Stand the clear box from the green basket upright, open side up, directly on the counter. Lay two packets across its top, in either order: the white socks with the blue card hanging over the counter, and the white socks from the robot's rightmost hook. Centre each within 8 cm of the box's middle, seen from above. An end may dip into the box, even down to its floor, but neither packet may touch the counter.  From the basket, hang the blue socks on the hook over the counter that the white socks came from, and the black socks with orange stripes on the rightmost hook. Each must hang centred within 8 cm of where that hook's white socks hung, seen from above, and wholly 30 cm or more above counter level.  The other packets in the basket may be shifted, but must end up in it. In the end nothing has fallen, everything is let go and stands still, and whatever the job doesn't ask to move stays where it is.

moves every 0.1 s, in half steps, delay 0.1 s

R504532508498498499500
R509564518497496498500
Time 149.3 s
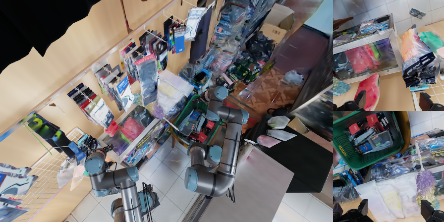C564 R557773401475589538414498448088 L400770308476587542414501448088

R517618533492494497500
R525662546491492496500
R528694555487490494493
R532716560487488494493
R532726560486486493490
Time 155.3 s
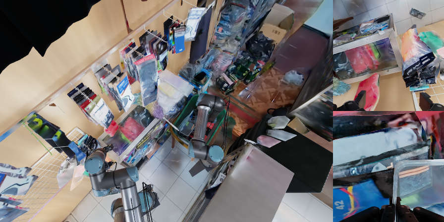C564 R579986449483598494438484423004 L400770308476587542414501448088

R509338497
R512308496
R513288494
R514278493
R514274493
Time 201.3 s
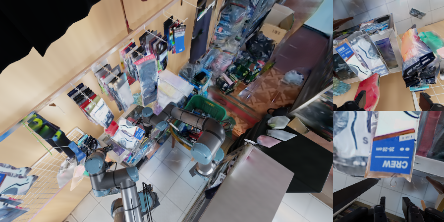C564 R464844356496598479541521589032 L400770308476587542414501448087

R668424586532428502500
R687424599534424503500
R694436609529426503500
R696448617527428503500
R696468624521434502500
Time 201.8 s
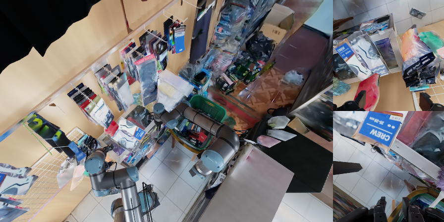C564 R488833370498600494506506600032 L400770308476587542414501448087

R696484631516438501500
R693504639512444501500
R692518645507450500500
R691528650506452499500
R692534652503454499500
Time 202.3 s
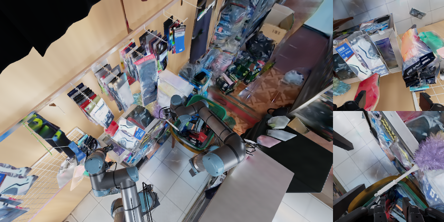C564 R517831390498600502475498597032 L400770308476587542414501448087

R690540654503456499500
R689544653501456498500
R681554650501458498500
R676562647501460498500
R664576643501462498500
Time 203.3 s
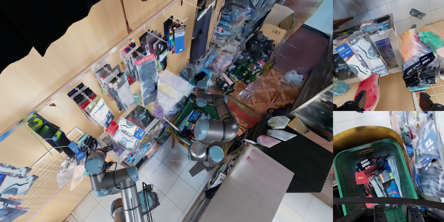C564 R567850434499600503437497578032 L400770308476587542414501448087

R598674612502474494500
R587688607502474494500
R579702601502476494500
R571714598502478494500
R566720595503478492500
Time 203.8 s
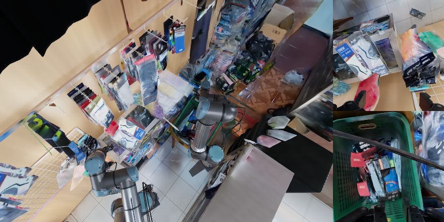C564 R582876452501600504427498568032 L400770308476587542414501448087

R563724593503480492500
R561726592503480492500
R561726592504480493500
R560726591504480493500
R560724591504480493500
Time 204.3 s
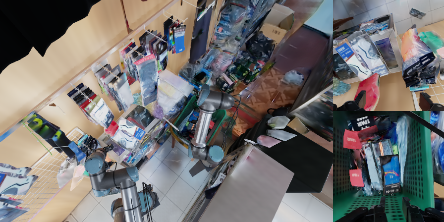C564 R592908466504600506420500560032 L400770308476587542414501448087

R553698579502482494500
R545672566502484494500
R530622544501490496500
R518578527501494498500
R511544512
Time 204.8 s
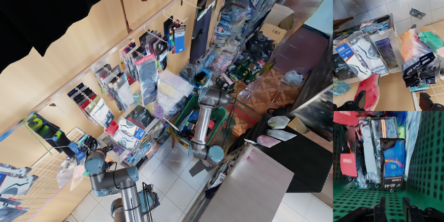C564 R599936478507599508415501553032 L400770308476587542414501448087

R504524505
R502512501
R500508500
R498506499
R499502497
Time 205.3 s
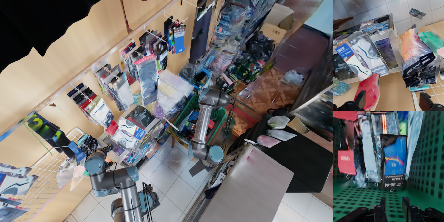C564 R600940479507599509415501552032 L400770308476587542414501448087

hold
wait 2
R504530508501500498496
R509562516503500495500
R515610527507500493495
R520646535510500492490
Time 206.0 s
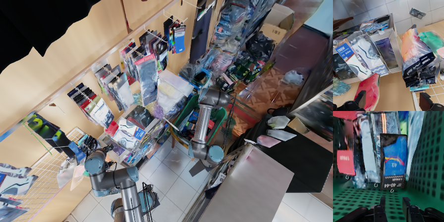C564 R601943480507599509415501552031 L400770308476587542414501448087

R522672539511500491500
R524686543512500489500
R526694544513500487500
R526696544515500488500
R524682540512500489500
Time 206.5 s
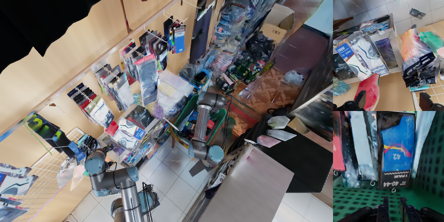C564 R605971486513598516415503553022 L400770308476587542414501448087

R522666536511500491500
R519640529507500493500
R517620526505500496500
R507592512
R499570497
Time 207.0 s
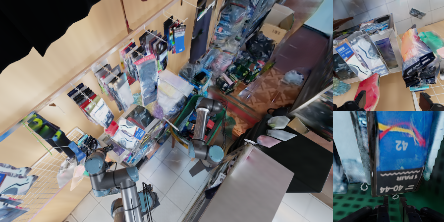C564 R607993491516597520415503553022 L400770308476587542414501448087

R487546479
R479528467
R470514458
R466508451
R464504447
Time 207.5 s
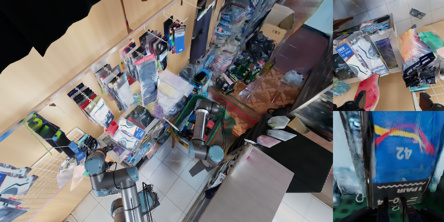C564 R605999488516596521415503553022 L400770308476587542414501448087

R462500448
R462500446
R460500444
R472484462
R486466481
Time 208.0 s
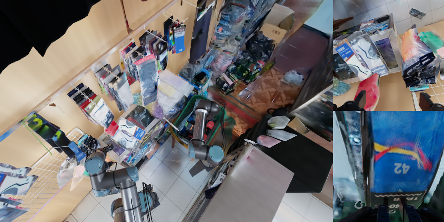C564 R600999480517596521415503553022 L400770308476587542414501448087

R507464514496504499506
R525464546491508499506
R540472570487510498508
R548480587485514497508
R539486572489510498500
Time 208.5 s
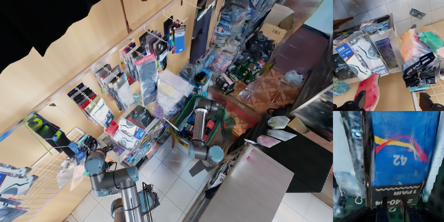C564 R602995483517597516417506555028 L400770308476587542414501448087

R528490552492508497500
R515496527496504499500
R508500513
R504500505
hold
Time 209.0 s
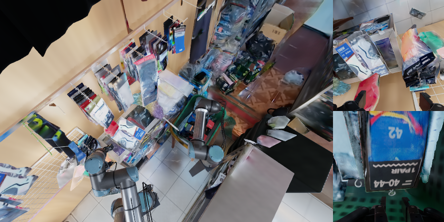C564 R605993490518597513418508557030 L400770308476587542414501448087

hold
hold
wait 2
R503518502
R507536504
R512554508
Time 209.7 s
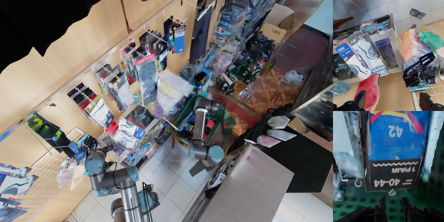C564 R605994490518598512419508557030 L400770308476587542414501448087

R514566507
R514566507
R513562506
R510552507
R508542506
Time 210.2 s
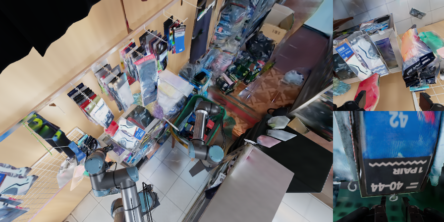C564 R607999491518598512419508558030 L400770308476587542414501448087

R507530504
R503518502
R502510501
R502506501
R500504500500500500470
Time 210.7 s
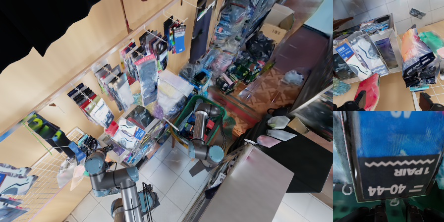C564 R608999491518598512419508558030 L400770308476587542414501448087

R500502500500500500470
R500502500500500500470
hold
R500500500500500500480
R500500500500500500482
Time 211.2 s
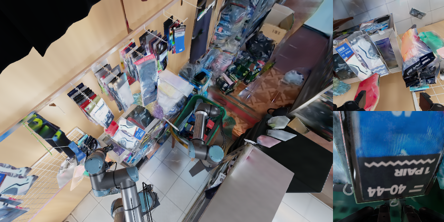C564 R608999492518598512419508558018 L400770308476587542414501448087

R500500500500500500482
R500476500500500500482
R500450500
R500426500
R501404506
R501394503
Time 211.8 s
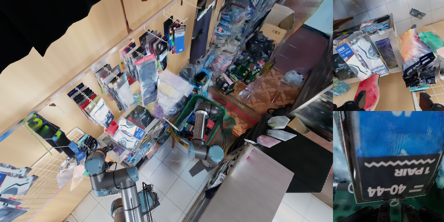C564 R608999491518598512419508557018 L400770308476587542414501448087

R500388500
R496360488
R493336478
R489306466
R487284458
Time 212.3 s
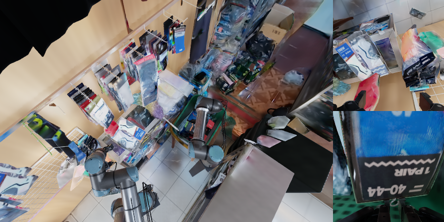C564 R608986489518598512419508557018 L400770308476587542414501448087

R485268451
R482260447
R482258444
R480256443
R474260439503496502490
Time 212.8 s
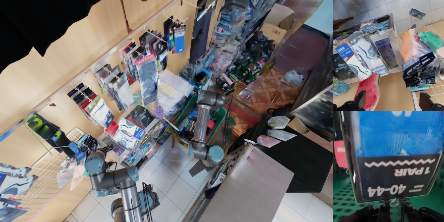C564 R606952482518598512419508557018 L400770308476587542414501448087

R467262437505494503490
R455266434509490508490
R443270431512486511490
R429276426517480514490
R417280423519476518490
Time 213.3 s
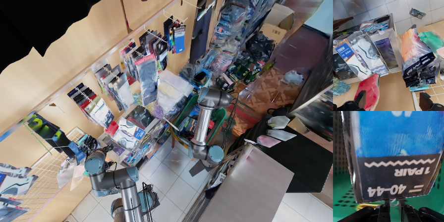C564 R600917473515598515416504555018 L400770308476587542414501448087

R406284420523472520490
R399286420526470522490
R396288418528468523490
R393288419527468525490
R393290416527468525490
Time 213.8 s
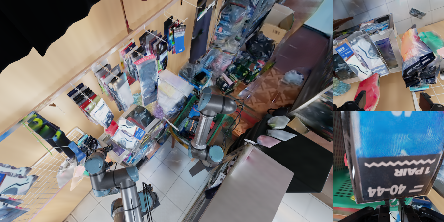C564 R587885462501596528410489542018 L400770308476587542414501448087

R393290416527468525490
R391290415528468526490
R391290415528468526490
R390292412529466524490
R390294412530466523490
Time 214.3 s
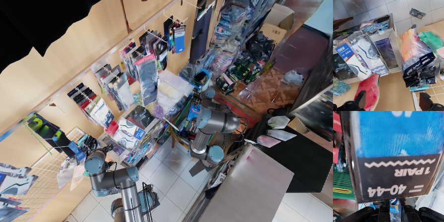C564 R571853449483590540407472524018 L400770308476587542414501448087

R387296410534466521490
R386298407537466520490
R383300405540468520490
R383302402541468518490
R379304400545468516490
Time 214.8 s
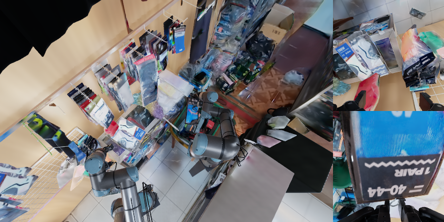C564 R554822436466579550409459501018 L400770308476587542414501448087

R379306397549468513490
R375310395552468513490
R373312391555468511490
R372312390557468512490
R370312389558468510490
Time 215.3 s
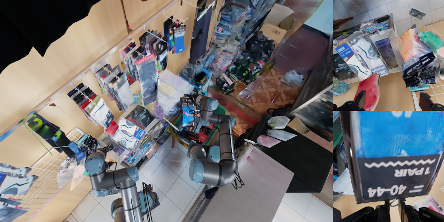C564 R536794422451562561414456476018 L400770308476587542414501448087

R371312387558468510490
R371314387558468510490
R372312385561468510490
R372310385561468510490
R372310385561468510490
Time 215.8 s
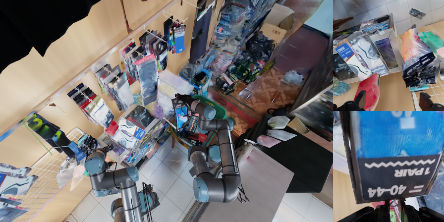C564 R516766406438539567422463449018 L400770308476587542414501448087

R372310385560470511490
R370312389559470513490
R367314394559472513490
R359318405557474516490
R354324416554476517490
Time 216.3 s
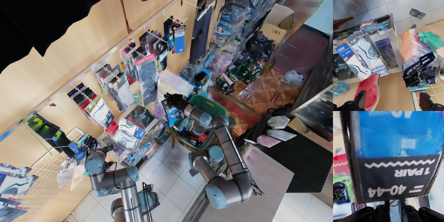C564 R497738390425515565433479428018 L400770308476587542414501448087

R346330431552478520490
R339338443549480521490
R333344455547484524490
R327348464544486525490
R337366477538488523490
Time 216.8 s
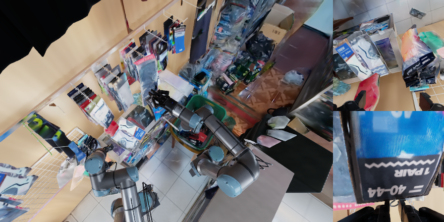C564 R474713380418491557443494418018 L400770308476587542414501448087

R349384488533490519490
R370412504523492516490
R386432515515496510490
R402450528510498507490
R411460536505498503490
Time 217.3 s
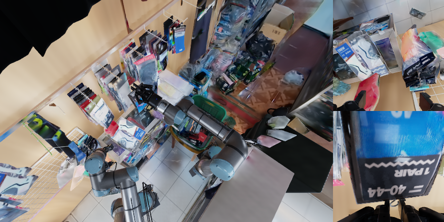C564 R452697380417476550448502415018 L400770308476587542414501448087

R435472529
R458482520
R476490510
R489494505
R496496502
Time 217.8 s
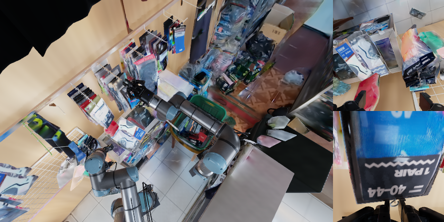C564 R442694384417474549448503414018 L400770308476587542414501448087

hold
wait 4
R493486500
R487474501
R481470504
R476472508
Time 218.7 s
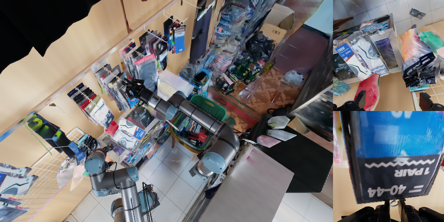C564 R442692384417474549448503414018 L400770308476587542414501448087

R475484512
R476496515
R477504516
R477510516
R477512516
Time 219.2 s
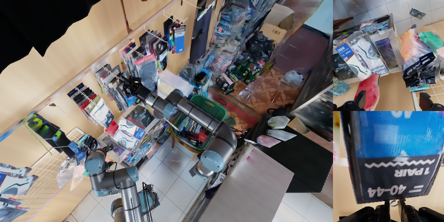C564 R438690386417474549448503414018 L400770308476587542414501448087

R477514516
R482512512
R489508509
R494504506
R498502503
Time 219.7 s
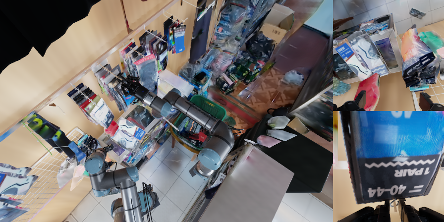C564 R435691388417474549448503414018 L400770308476587542414501448087

hold
hold
hold
R499500502500500500514
R500500500500500500514
R500500500500500500514
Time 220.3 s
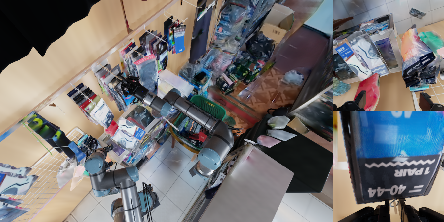C564 R435692388417474549448503414018 L400770308476587542414501448087

R501500498500500500514
R501500498500500500513
hold
R521500487
R541500475
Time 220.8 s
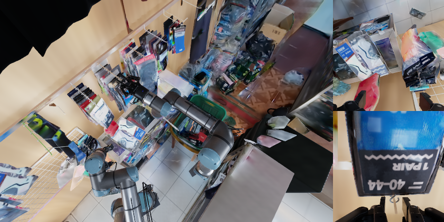C564 R435692388417474549448503414032 L400770308476587542414501448087

R558500464
R568500459
R556500467
R539500478
R523500487
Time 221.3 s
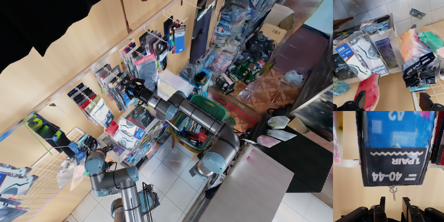C564 R442692383417474549448503414032 L400770308476587542414501448087

R512500493
R505500496
hold
hold
R496500502
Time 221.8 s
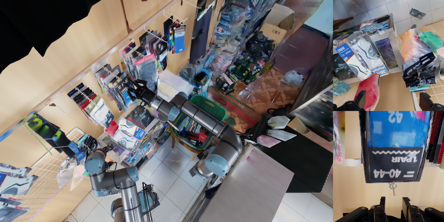C564 R445692382417474549448503414032 L400770308476587542414501448087

R496500502
R496500502
R496500502
hold
hold
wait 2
